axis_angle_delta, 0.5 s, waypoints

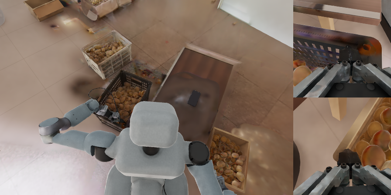R -7 -429 187, 56 15 -81, 26 -96 0, 0. L 302 210 274, -14 -77 -62, -98 18 0, 0. Camera -171 17 1520, 50 2 -86, 7 -100 1

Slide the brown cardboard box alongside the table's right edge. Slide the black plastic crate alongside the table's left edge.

right position: 0.5 1.7 -0.2; rotation: 0.80 -0.37 0.48 2.8
left position: -0.6 -1.7 -0.2; rotation: -0.72 0.00 -0.70 2.4
